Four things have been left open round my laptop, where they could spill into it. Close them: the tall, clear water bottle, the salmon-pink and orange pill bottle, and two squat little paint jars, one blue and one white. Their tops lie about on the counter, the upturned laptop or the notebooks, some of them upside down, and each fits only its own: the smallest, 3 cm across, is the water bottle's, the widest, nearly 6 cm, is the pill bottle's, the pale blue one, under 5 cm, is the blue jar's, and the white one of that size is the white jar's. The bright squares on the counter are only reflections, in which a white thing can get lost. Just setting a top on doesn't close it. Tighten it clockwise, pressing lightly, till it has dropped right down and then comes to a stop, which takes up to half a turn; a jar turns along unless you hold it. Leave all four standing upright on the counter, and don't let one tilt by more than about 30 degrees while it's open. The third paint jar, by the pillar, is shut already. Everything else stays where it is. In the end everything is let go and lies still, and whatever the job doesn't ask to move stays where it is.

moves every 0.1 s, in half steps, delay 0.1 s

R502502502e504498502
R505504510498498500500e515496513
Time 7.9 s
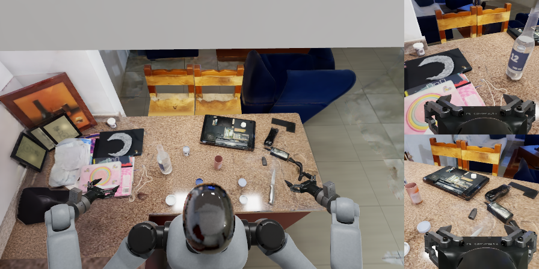C557 R615775370466558574591501541102e620737229 L387775361528560574594499465102e396740221

R512510521496496500500e530492529
R517516532494494501500e544486544
R522520542490494501500e555482559
R523524556488492499500e563478576
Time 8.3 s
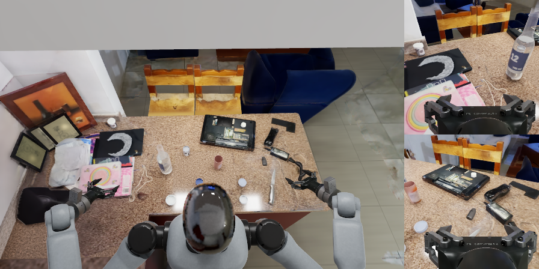C557 R618777376464561571590503544102e628735237 L387775361528560574594499465102e396740221

R522526568488490499500e568474592
R519532578486488499500e567470608
R516534588484488497500e563468622
R509536599484488497500e556468638
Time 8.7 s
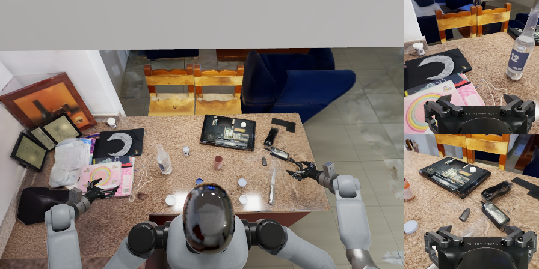C557 R621782391459567562586505551102e640729257 L387775361528560574594499465102e396740221

R500536606484488495500e545468649
R492538614483488492500e532468659
R479538619483486492500e517468668
R467536624485486491500e501472673
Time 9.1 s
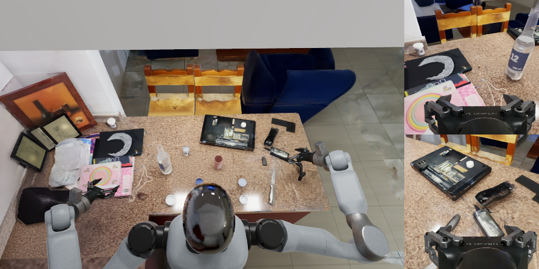C557 R619789414457575550581508559102e646723288 L387775361528560574594499465102e396740221

R455536624487488489500e483474671
R445530624487488489500e467474668
R435526621489488487500e451480662
R426526612491488487500e438484651
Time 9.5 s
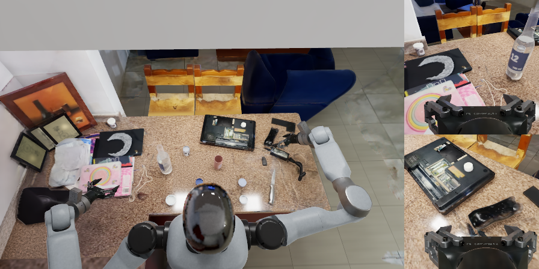C557 R607795439459582539575507565102e641718320 L387775361528560574594499465102e396740221

R416526603491488487500e427488638
R411520594493488487500e420492625
R410518586495490490500e418494609
R413516573497492490500e419496593
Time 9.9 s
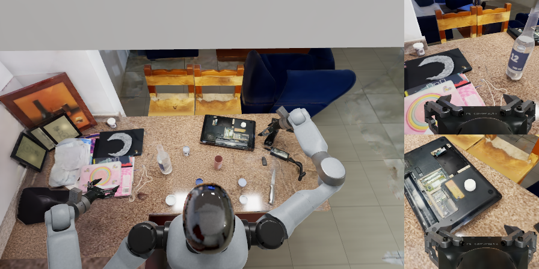C557 R589798458463587532570504572102e627716346 L387775361528560574594499465102e396740221

R420512561497492490500e423498577
R427508550499492492500e430500562
R442506539501494494500e444500547
R457506526e459500532
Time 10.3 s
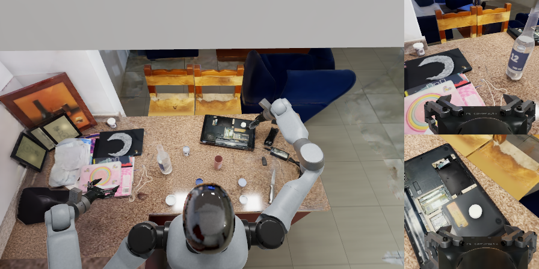C557 R573799468465589529566501575102e614716359 L387775361528560574594499465102e396740221

R476506516500500496500e474502520
R493506507e487502509
R502504502
R504502500
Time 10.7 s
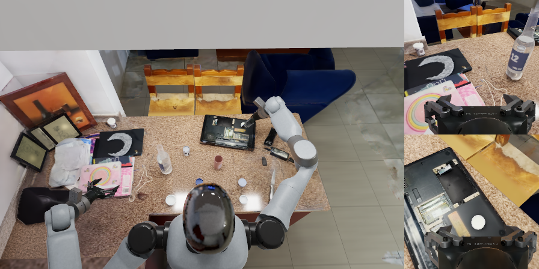C557 R570800470467590529565500576102e610716362 L387775361528560574594499465102e396740221

hold
hold
R500514502498500500460
R497524506500500500460
R493532505500500500461
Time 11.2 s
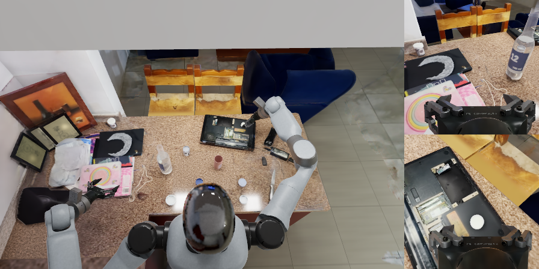C557 R570802471467590529565500576073e609716363 L387775361528560574594499465102e396740221

R491530505500500502481e481502512
R489528507500500502492e477498514
R499528508
R499514506
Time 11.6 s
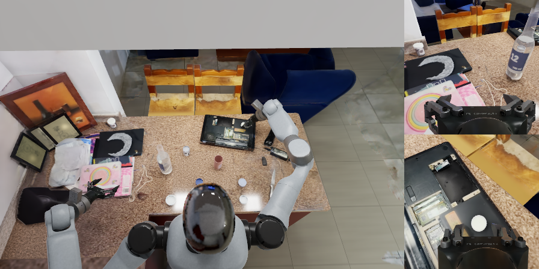C557 R568808472466590529566500575054e606717364 L387775361528560574594499465102e396740221

R500508502500500500460
R500500502500500500460
R498500502500500500460
R498500500500498500470
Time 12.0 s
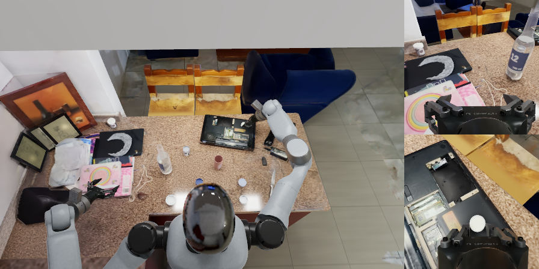C557 R568809472467590529566500575031e605718365 L387775361528560574594499465102e396740221

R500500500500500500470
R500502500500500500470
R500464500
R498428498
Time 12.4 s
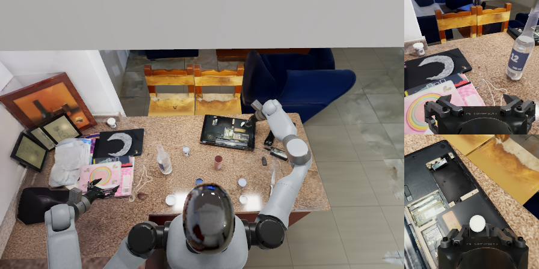C557 R568808472467590528565501576031e606716364 L387775361528560574594499465102e396740221

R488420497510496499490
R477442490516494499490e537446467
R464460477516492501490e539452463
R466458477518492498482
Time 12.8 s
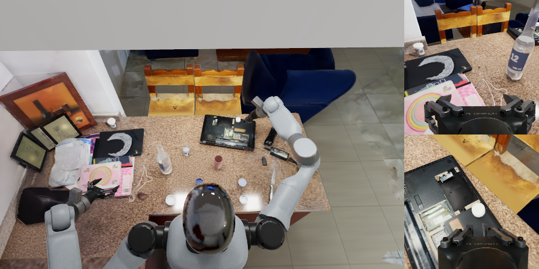C557 R564795471466587536564493577000e611709360 L387775361528560574594499465102e396740221

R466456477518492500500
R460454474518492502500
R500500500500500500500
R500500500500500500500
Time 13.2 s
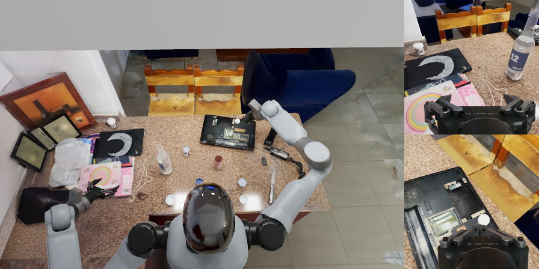C557 R560789468465584542561487578000e617705354 L387775361528560574594499465102e396740221

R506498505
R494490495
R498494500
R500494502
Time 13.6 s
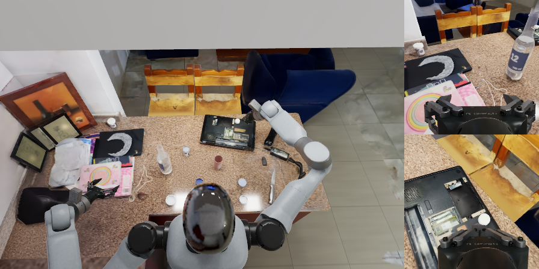C557 R560790468466584543561485578000e616705355 L387775361528560574594499465102e396740221

R500494502
R501504510498502500540
R503514516494502501540
R501524516490502501540
R505524516490504501531e461494529
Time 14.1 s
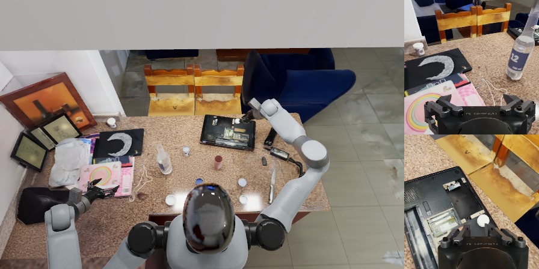C557 R560791470466585540562488578040e613705357 L387775361528560574594499465102e396740221

R505520516492504499518e461490527
R509516517494502497509
R505510514
R503514510496502500500
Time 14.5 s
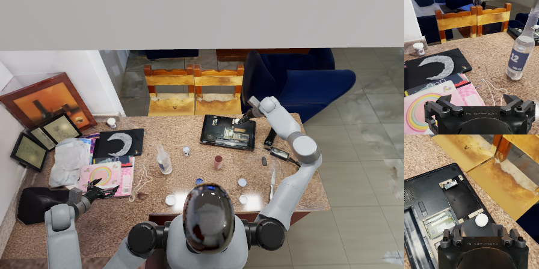C557 R561794473466586537563492577057e607705362 L387775361528560574594499465102e396740221

R501516508494502499500e470496517
R499514508494502501500e468494519
R507512509
R507506511498500498500
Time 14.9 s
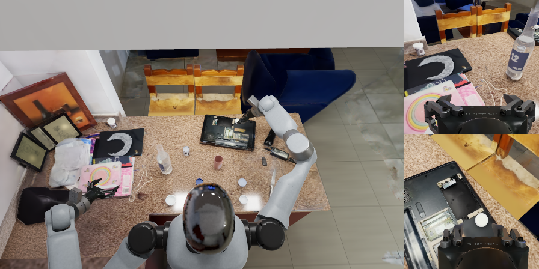C557 R561796475466587535564495577057e603705365 L387775361528560574594499465102e396740221

R501510506496500500500
R499512506496500500500
R503512506496502500500
R501512506e473500514
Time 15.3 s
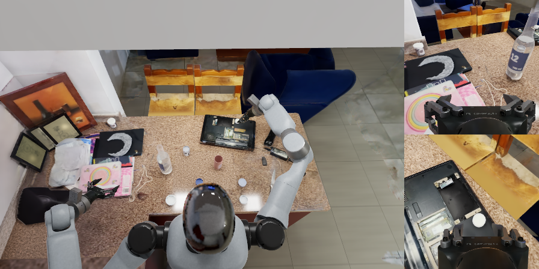C557 R561798476466588533564497577057e600706367 L387775361528560574594499465102e396740221

R501510506496502500500e471500513
R505510507
R503506510496502500500
R501512506
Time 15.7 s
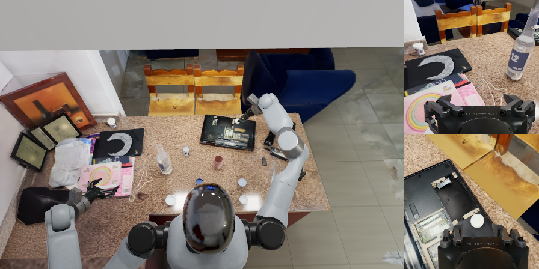C557 R561799477466589531565499576057e596707369 L387775361528560574594499465102e396740221

R501512508
R502510504498500500500
R500506500e481502508
Re486498505
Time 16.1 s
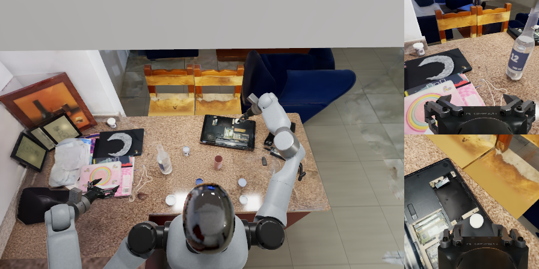C557 R561801478465589530565500576057e593709370 L387775361528560574594499465102e396740221

R504500500
hold
hold
hold
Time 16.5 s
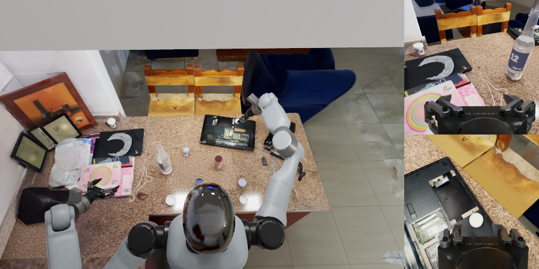C557 R562801478466589529565500576057e592709370 L387775361528560574594499465102e396740221

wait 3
R496506502
R494512503
R494518503
R496518502
R494516501
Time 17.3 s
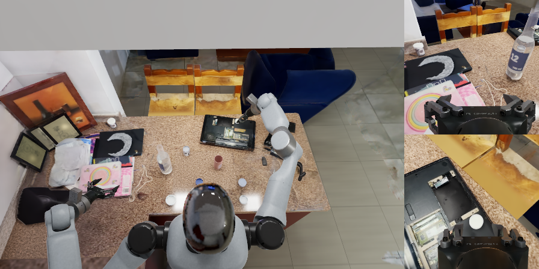C557 R561803479466589530565499576057e591710371 L387775361528560574594499465102e396740221

R494514501
R494514501
R496512504
R496512504e483504507
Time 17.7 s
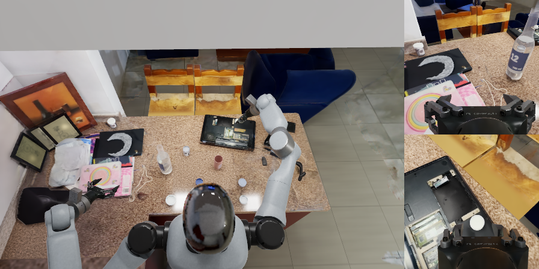C557 R560805479466589530565499576057e590711372 L387775361528560574594499465102e396740221

R496514502e485504507
R502514500
R500510502
R498514500
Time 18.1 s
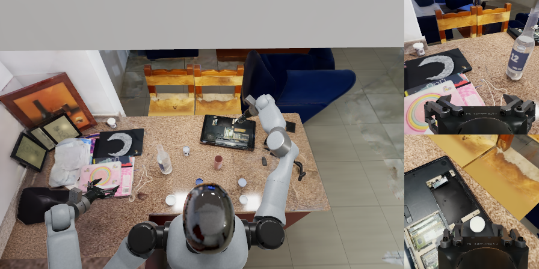C557 R559806480466589530565500576057e588712373 L387775361528560574594499465102e396740221

R496516502
R496514502
R496512500
R500508500498500500460
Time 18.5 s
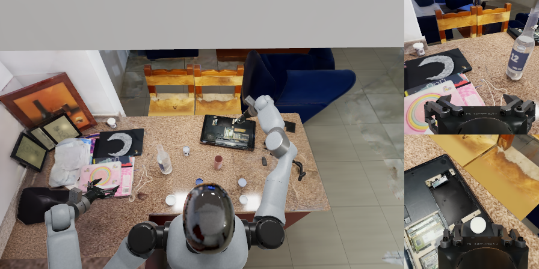C557 R558808480466589529565500576057e587714373 L387775361528560574594499465102e396740221

R500504500498500500460
R502504500500502500460
R502506498500502500469
R502506496500500500469
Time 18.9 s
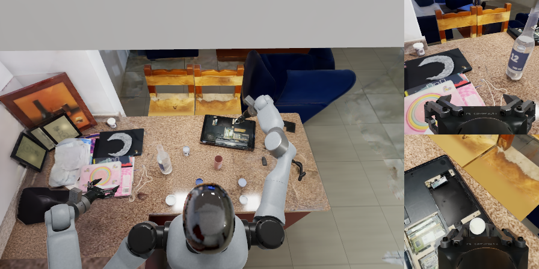C557 R558808480466589530565500576031e586714373 L387775361528560574594499465102e396740221

R502506498498500500469
R502504498
R502504498
R502504498
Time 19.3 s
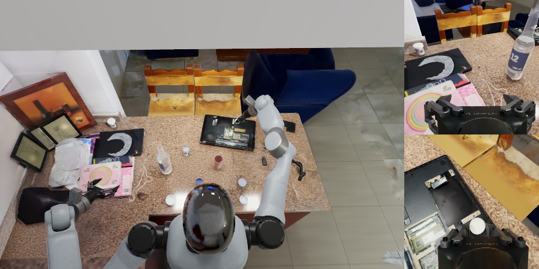C557 R558808480466589529565500576031e586713373 L387775361528560574594499465102e396740221

R500504498
R500504498
R500504498
R500504498
R500504498
R502464498
R502424498
R491408491506500503490
R480420480509502507490
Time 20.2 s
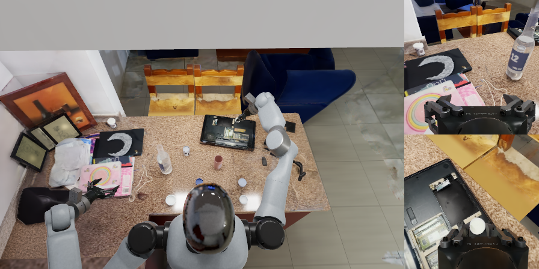C557 R559798480467589531566499575031e590707371 L387775361528560574594499465102e396740221

R468438459507502511490
R466438459507500511490
R465434461507500511490
R467434463507502511490e532438459
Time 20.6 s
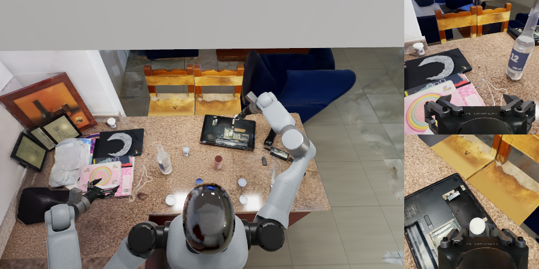C557 R554787473462585536567499574031e599695363 L387775361528560574594499465102e396740221

R478458478505500507490e512456475
R495484491
hold
R500496502
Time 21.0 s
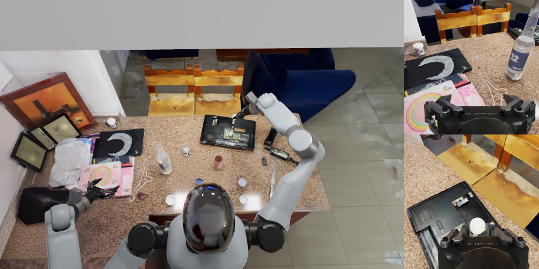C557 R551782469460584537567499574031e602689360 L387775361528560574594499465102e396740221

R502494504
R502494504
R502494502
R500496502
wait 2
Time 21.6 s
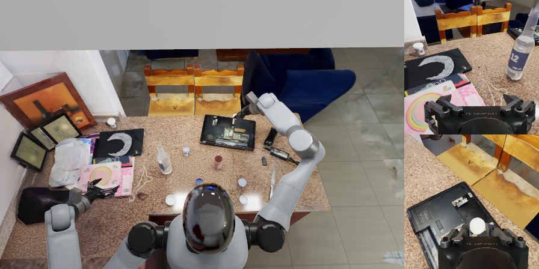C557 R551781470460583538567499574031e601689360 L387775361528560574594499465102e396740221

hold
R481504492500496500490e496500502
R433518468498482496490e483494507
R366536426497464492490e467488515
R306552378497446490490e450482518
R276564329497432488490e440480521
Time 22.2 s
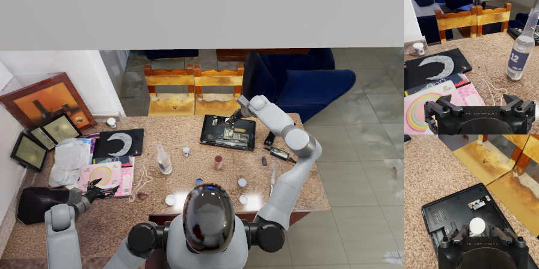C557 R529787458457586529550496586031e596687362 L387775361528560574594499465102e396740221

R273570281497422488490e430478520
R361544349497452494490e455484510
R381544329497450494490e453486510
R373550278501432492490e441482511
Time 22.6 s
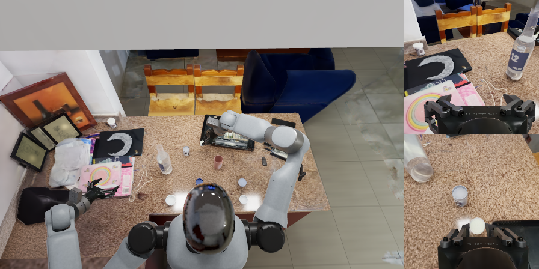C557 R497797426455589511512494599031e585684365 L387775361528560574594499465102e396740221

R397540310494446495490e451488510
R430536313494452495490e453490506
R441536288498442496490e447488505
R443538240492434497490e437488506
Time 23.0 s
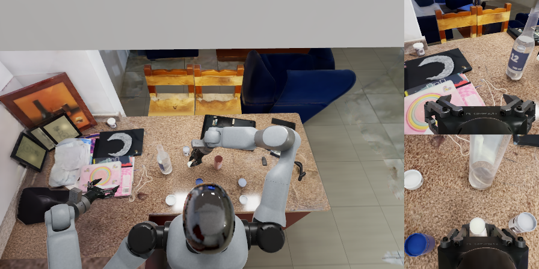C557 R478806383458590490470497595031e576682366 L387775361528560574594499465102e396740221

R478526299492450497490e454490502
R497514379496470498490e472494499
R498504450500486500490e488496499
R499500488
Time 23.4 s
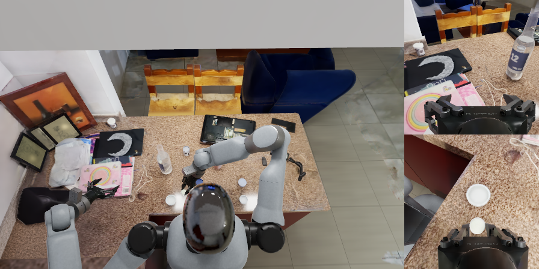C557 R475809356462590477449500586031e569680367 L387775361528560574594499465102e396740221

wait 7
R500504500
R500508500
R502512500e527540516
R502514500e536552521
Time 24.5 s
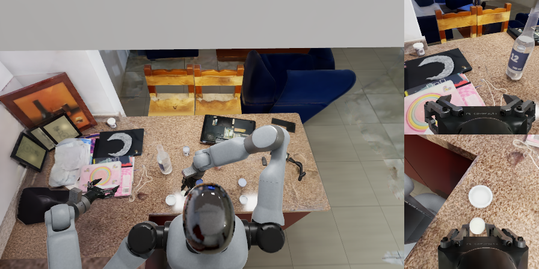C557 R475810356463590478447499585031e569682367 L387775361528560574594499465102e396740221

R496510498
R498508500
R500510502e521536512
R500512502e525542512
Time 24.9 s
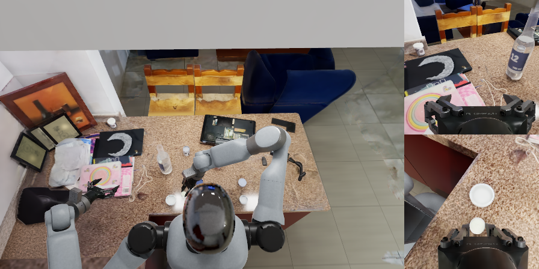C557 R475812356463590478447499585031e573688370 L387775361528560574594499465102e396740221

R498510498
R500506502
R502506504
R502510502e513528507
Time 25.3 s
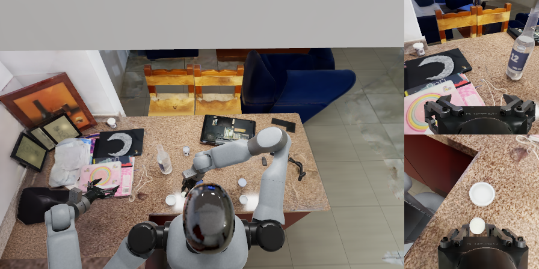C557 R475814355462590478448499585031e575693371 L387775361528560574594499465102e396740221

R502510502e515532507
R500508500
R500508502
R500508502
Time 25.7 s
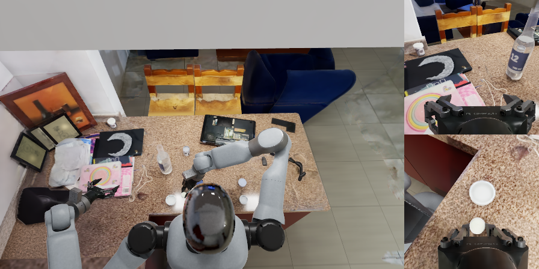C557 R475815355462590477447499585031e577696372 L387775361528560574594499465102e396740221

R500510504
R500500500
hold
R502500500
R502498500
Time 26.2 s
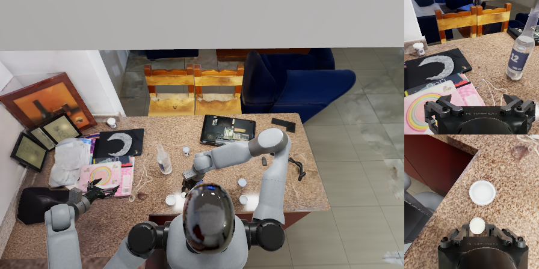C557 R475815355462590477448499585031e577696372 L387775361528560574594499465102e396740221

hold
R502498500500500500523
R502500500500500500523
R502500500500500500521
R502500502500500500506
hold
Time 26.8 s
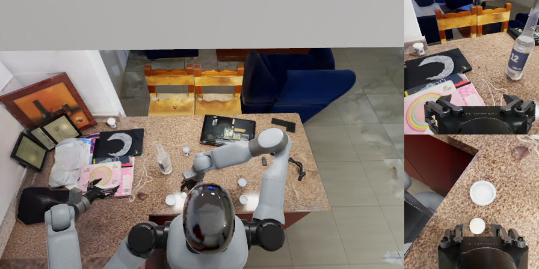C557 R475815355462590478447499585053e577696372 L387775361528560574594499465102e396740221

hold
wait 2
R500464500500500500540
R500428500500500500540
R489406533499504516538
